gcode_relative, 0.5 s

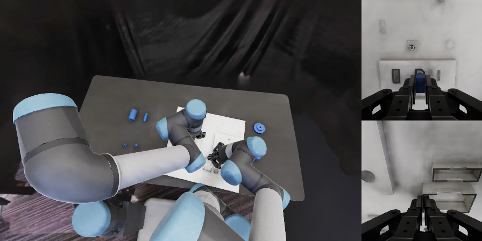R 303 -182 39, 6 43 -90, -99 14 0, 3. L 390 -77 54, -1 0 -100, -13 -99 0, 11. Camera 40 -42 951, 44 3 -90, 10 -100 2

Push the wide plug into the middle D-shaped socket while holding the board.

T1 G91 G1 X0.0 Y0.0 Z0.0 A0.0 B0.0 C0.0 S0.4
T2 G91 G1 X0.1 Y-0.7 Z-2.9 A0.4 B0.1 C-0.1 S0.0
